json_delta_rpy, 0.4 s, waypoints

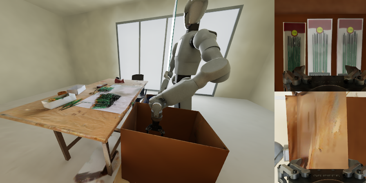R 299 218 -77, 35 91 -20, -9 -18 -98, 101. L 346 449 -198, 0 1 -100, -97 23 0, 94. Camera 455 953 362, 4 -94 -34, -100 -5 0

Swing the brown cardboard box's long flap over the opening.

{"right": {"position": {"x": -1.6, "y": -30.1, "z": 99.0}, "rotation": {"roll": 0.9, "pitch": -0.2, "yaw": -0.2}}, "left": {"position": {"x": -5.3, "y": -5.7, "z": 103.0}, "rotation": {"roll": -0.5, "pitch": -0.1, "yaw": -0.7}, "grip": 1.00}}
